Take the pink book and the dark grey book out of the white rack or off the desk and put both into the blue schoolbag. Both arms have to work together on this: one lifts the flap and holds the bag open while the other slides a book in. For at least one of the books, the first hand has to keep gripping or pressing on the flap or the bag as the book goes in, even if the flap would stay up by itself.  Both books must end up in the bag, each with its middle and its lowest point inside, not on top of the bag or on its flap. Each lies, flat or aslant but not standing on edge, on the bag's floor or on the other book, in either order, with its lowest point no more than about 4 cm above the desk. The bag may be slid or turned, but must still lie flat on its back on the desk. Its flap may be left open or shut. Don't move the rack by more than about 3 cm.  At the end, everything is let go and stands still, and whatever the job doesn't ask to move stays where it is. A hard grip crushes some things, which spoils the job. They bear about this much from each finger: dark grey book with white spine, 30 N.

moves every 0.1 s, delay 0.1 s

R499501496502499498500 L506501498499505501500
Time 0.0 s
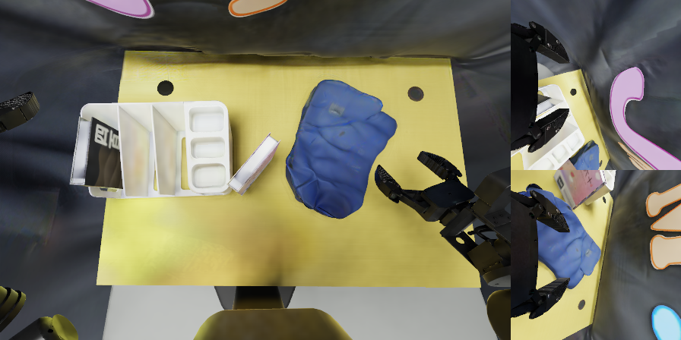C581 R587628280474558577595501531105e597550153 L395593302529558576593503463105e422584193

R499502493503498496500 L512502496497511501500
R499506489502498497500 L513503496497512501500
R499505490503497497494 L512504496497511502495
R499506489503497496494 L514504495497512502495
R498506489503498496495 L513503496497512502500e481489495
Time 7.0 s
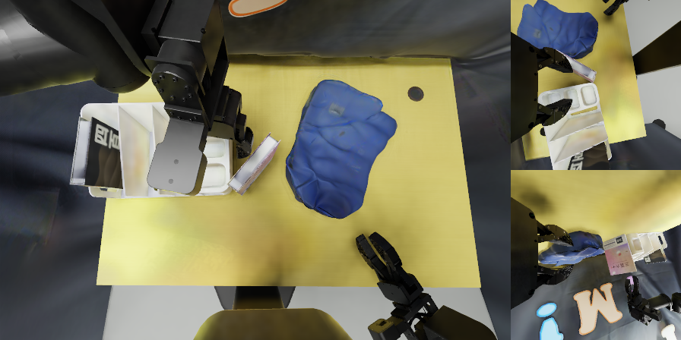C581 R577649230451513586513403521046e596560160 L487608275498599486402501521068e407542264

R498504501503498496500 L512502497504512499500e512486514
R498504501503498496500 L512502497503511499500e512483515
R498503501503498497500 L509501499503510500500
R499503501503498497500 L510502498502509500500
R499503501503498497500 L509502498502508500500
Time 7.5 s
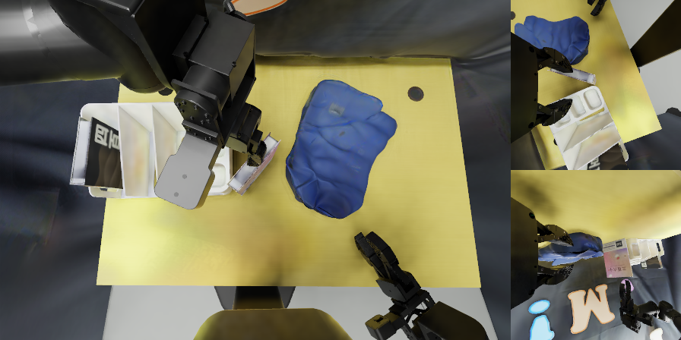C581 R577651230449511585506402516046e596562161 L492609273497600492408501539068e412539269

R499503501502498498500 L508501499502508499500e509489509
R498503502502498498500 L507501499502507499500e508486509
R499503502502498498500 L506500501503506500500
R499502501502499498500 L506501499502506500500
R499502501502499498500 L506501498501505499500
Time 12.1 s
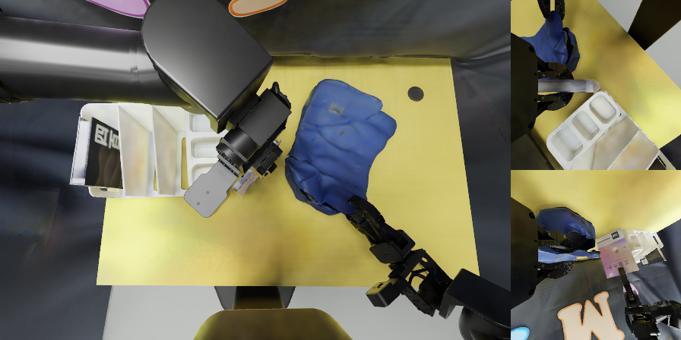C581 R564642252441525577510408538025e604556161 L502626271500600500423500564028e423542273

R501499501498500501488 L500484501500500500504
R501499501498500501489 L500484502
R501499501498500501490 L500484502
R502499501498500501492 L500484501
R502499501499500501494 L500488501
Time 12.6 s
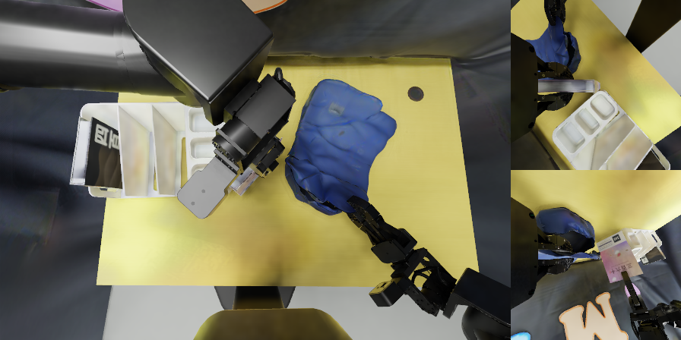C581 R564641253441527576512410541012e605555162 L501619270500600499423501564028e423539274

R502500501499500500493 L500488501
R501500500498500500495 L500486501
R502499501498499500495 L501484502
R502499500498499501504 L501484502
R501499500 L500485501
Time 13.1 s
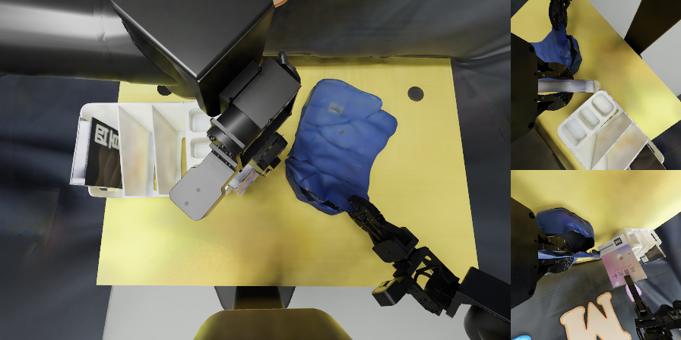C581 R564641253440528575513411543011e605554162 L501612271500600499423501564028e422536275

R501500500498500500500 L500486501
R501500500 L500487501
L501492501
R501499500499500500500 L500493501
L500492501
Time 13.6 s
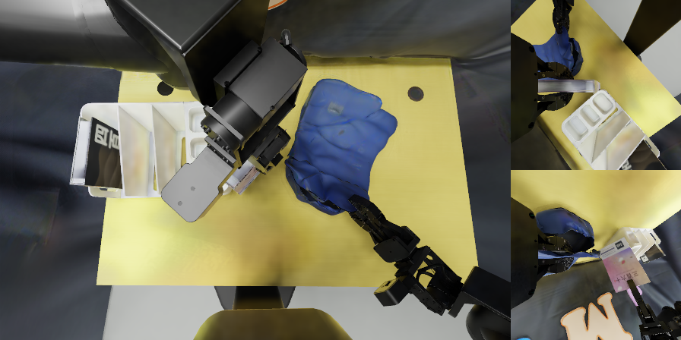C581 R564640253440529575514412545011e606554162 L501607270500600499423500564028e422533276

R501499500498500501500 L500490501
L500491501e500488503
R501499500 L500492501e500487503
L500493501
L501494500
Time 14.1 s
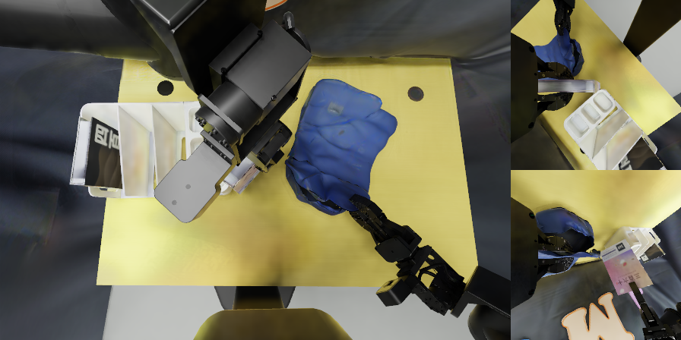C581 R565640253440529575514412546011e606553162 L501603271500600500423500564028e421530276

L501494500
R500500500498500500500 L501494500
R500499501 L500494500
L500494500
L500494501e500489502
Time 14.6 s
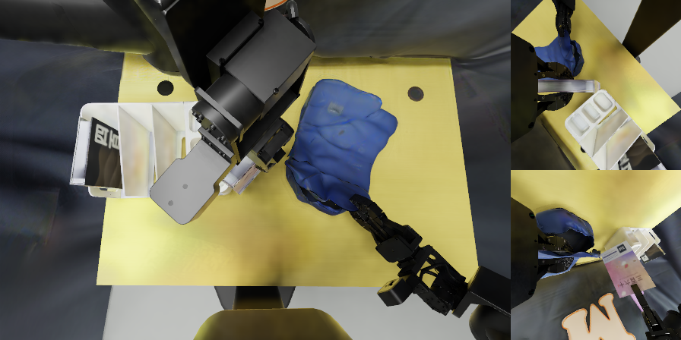C581 R565640254440531574514413547011e607553162 L501601271500600499423500564028e421528277

L500494501e500489502
R500499501499500501500 L500494500
L501495499
L500495500
L500495501
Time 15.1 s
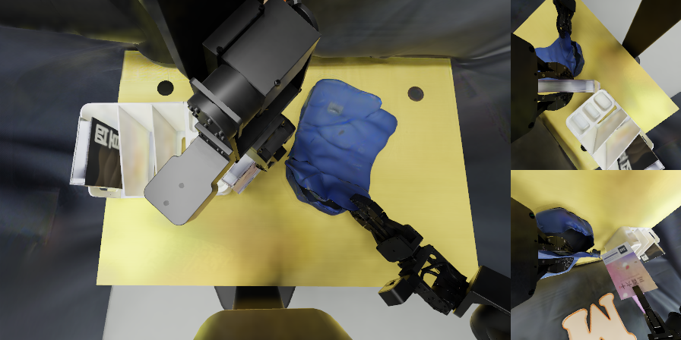C581 R565640254440531574515414548011e607553162 L501599271500600499423500564028e421525277

L500497500
hold
hold
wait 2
R502490506492502504500
R504481512485504508500
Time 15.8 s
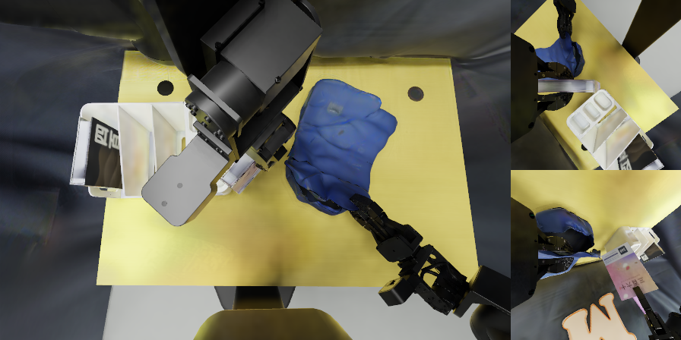C581 R565639255440533573518417553011e607552162 L501598271500600500423500564028e421524277

R502476516485506508500
R499479515486508508500
R497481516487510509500
R497482517488512509500
R498484517489513509500
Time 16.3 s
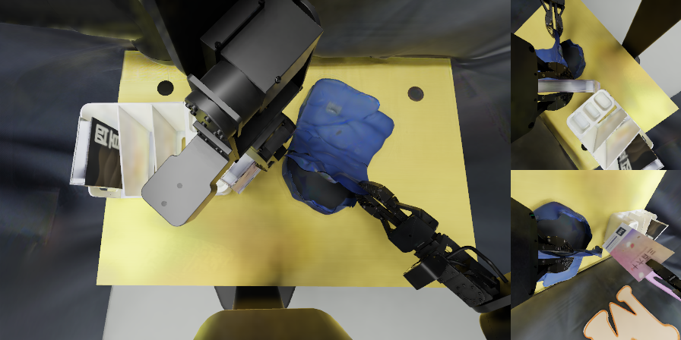C581 R566629264446543572539437567010e608546158 L501598271500600500423500564028e421524277

R499484517489514509500
R501485518490514510500
R502485518491514510500
R505485518492514510500
R506484518492515511500
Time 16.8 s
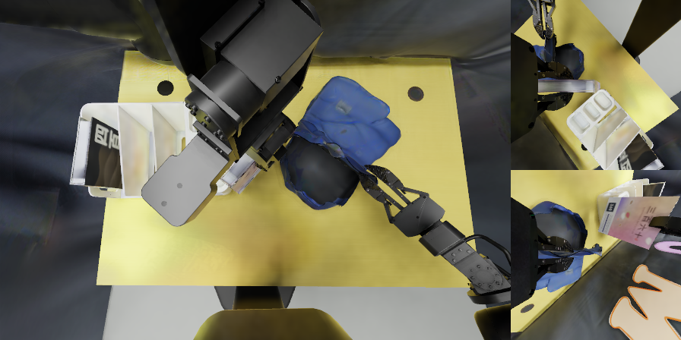C581 R567623272456549575565459564010e604544154 L501598271500600500423500564028e421524277

R509484517492514512500
R510484517493514512500
R514484517494513512500
R516485516494512514500
R522486515494511515500
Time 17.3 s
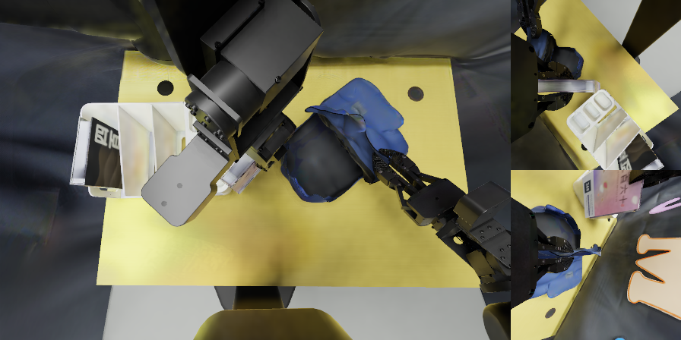C581 R573617280463551577585486550010e600546153 L501598271500600500423500564028e421524277

R524487514494509515500
R517491510497505508500
R516495508498503506500
R515497506497502509500
R517497507497502508500
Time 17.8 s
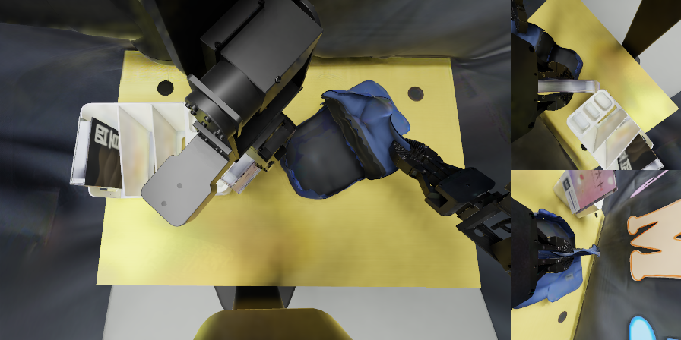C581 R580613284459549577590508543010e601549155 L501598271500600500423500564028e421524277

R515498506497501506500
R512498504498501504500
R510493503
R508488503
R505491502
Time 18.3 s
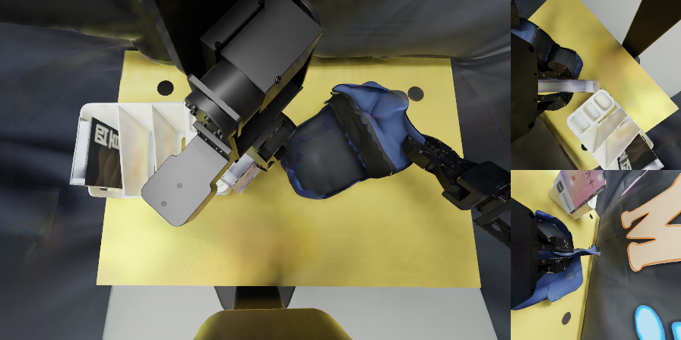C581 R586610286457549576590515541010e603550157 L501598271500600500423500564028e421524277

R502496500
hold
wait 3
L502500500e500500500
L505500499500498499500e501501500
L509501498500495498500e502501501
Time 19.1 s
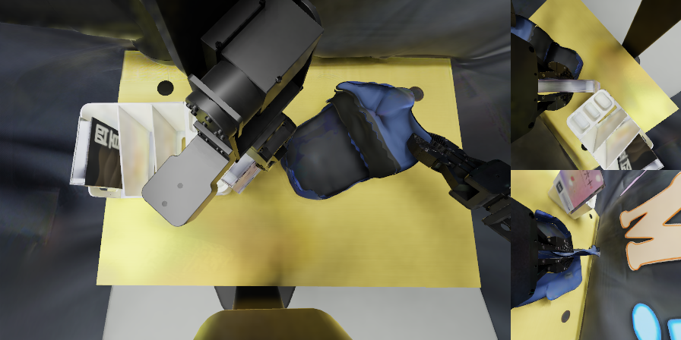C581 R586609286457549576590515542010e604549157 L502598271500600500422500563028e422525277

L513502496500493498500e503502501
L517503495499491497500e505504502
L520503494499489496500e506504502
L522502495499487496500e506505502
L524502494499486495500e508505502
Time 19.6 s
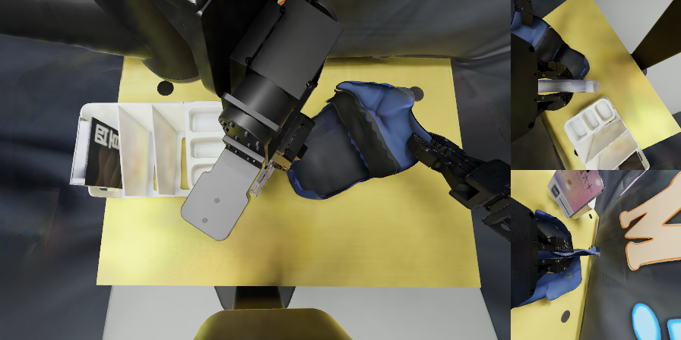C581 R586609286457549576590515542010e604549157 L511598270506600500412505547028e424526278

L526501495499485494500e508506502
L526501496499484494500e509506502
L526500497499483494500e510506502
L525500498499483494500e510506502
L524499499499482493500e510506502
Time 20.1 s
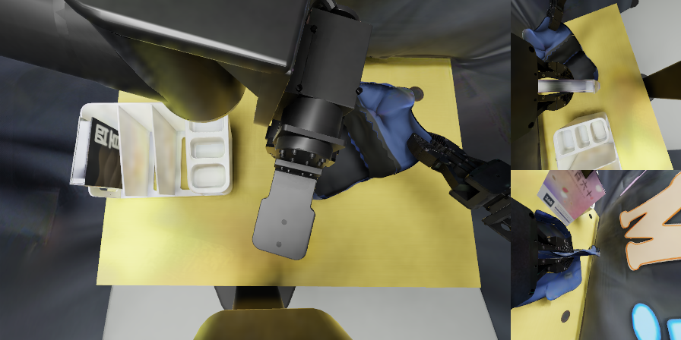C581 R586609286457549576590515542010e604549157 L524598270516599503403515518028e428528279

L522498500499482493500e509506501
L519497501499483493500e509506501
L517497502499483493500e509506501
L514497503499483494500e509506501
L512497502499484494500e509506501
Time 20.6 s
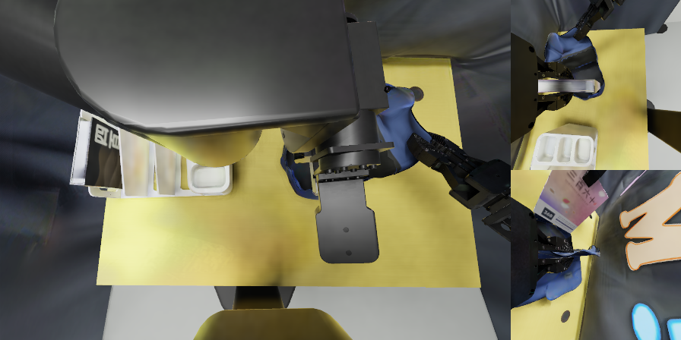C581 R586609286457549576590515542010e604549157 L532596272526596509405527485028e432531280

L510497503499485494500e508506501
L507497503499487495500e507505500
L505497503500488496500e507505500
L504497502500490496500e506504500
L503498500499493497500e504503500
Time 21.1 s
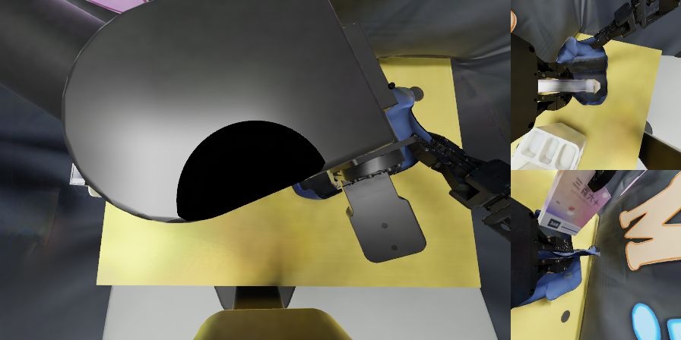C581 R586609286457549576590515542010e604549157 L535594274531594515414534462028e435533280

L501499501499494498500e503502500
L502499500500497498500e502502500
L502500499e501501500
hold
hold
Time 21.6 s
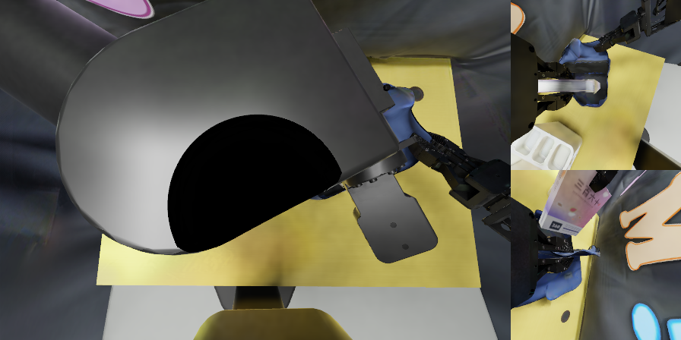C581 R586609286457549576590515542010e604549157 L536594275532593516417536458028e436534280

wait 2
L502506500501500498500
L502512501502500497500
L501516499501500497500
L501516499501500497500
L501516500502500496500
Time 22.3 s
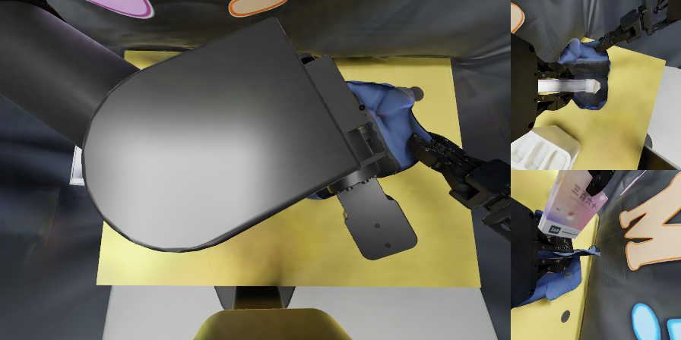C581 R586609286457549576590515542010e604549157 L537599275537591518419541459028e434537279

L501516500502500496500
L501513499
L501513499501500498500
L502514501502500496500
L501517500502500496500
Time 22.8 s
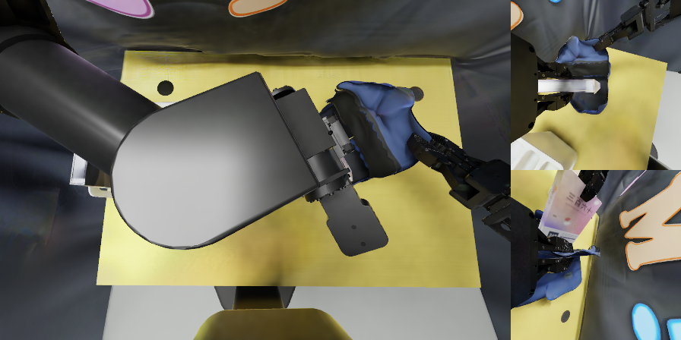C581 R586609286457549576590515542010e604549157 L538605276543588522422548460028e432542277

L501516500502500497500
L501516500501500497500
L501516500501500496500e492514492
L501514501501500497500
L501514499501500497500
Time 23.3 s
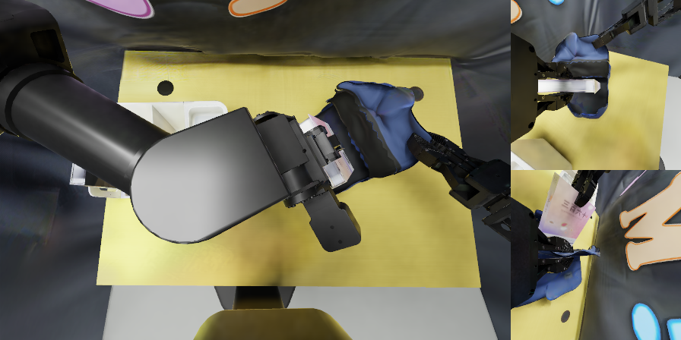C581 R586609286457549576590515542010e604549157 L539613276548584524425554462028e429547273

L502514501502500497500
L501517500502500497500
L501516500502500496500
L501516500502500496500
L501516500502500497500
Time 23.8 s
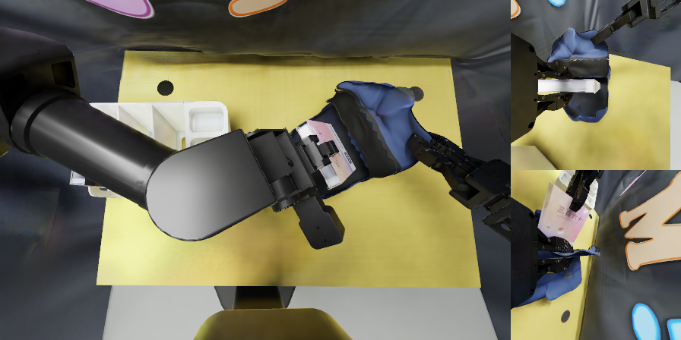C581 R586609286457549576590515542010e604549157 L540619276554579528429561464028e427552270

L501513500501500498500
L502513500501500497500
L503513502502500495500
L503516501502500495500
L503516502502500496500
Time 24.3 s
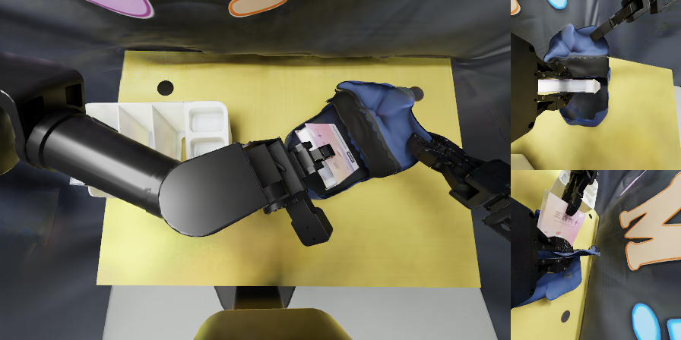C581 R586609286457549576590515542010e604549157 L542626277560574530434567467028e425556267

L503516501502500496500
L503516502503500495500
L502512500502500497500
L502511501501500497500
L506510503502500494500
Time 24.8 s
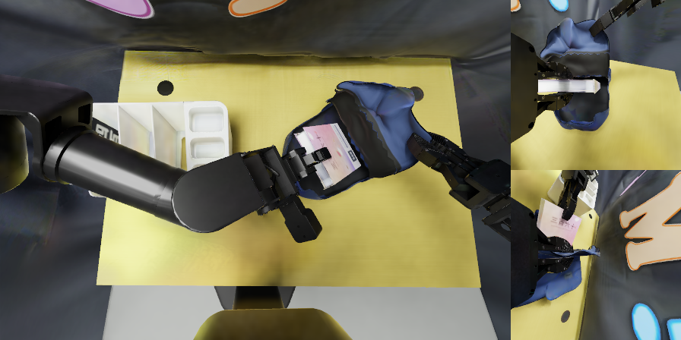C581 R586609286457549576590515542010e604549157 L544632278566568533439573470028e425561263

L506514504503500494500
L505515503503500495500
L506514502503500495500
L506512502503500495500
L507512502502500495500
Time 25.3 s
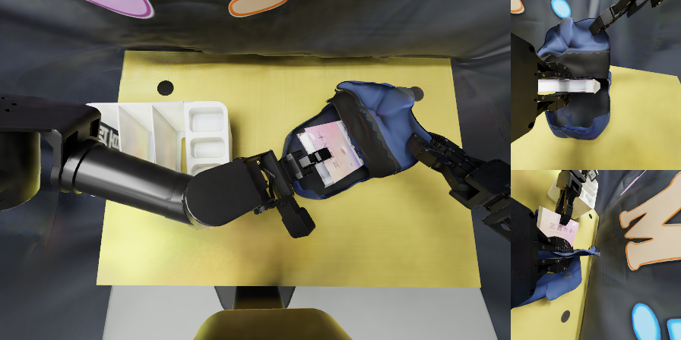C581 R586609286457549576590515542010e604549157 L547638280572559536447581474028e426565260

L508512503502500495500
L509512504503500495500
L510511505503500495500
L510511504502500495500
L507508504502500496500
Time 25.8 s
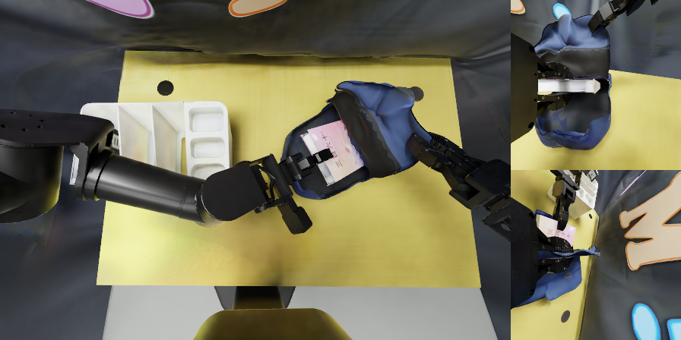C581 R586609286457549576590515542010e604549157 L551643282577550539455587478028e429570257

L507508504502500496500
L510508505502500496500
L511510505502500496500
L511509505502500496500
L509509505501500496500
